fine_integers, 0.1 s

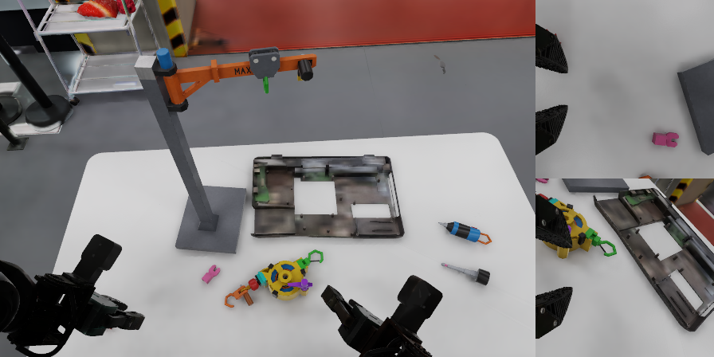R 371 -108 85, 66 17 -73, -35 -79 -50, 48. L 348 327 59, 22 -16 -96, -45 -89 5, 39. Camera 144 -2 845, 56 5 -82, 1 -100 -5
37094,-10832,8486,-25082,7408,-8803,4786,34830,32671,5905,29301,-6907,3816,3850

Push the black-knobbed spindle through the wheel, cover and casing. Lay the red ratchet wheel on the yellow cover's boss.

37359,-13325,8215,-24833,8756,-8310,4826,34335,36653,5804,30043,-5532,3675,4006
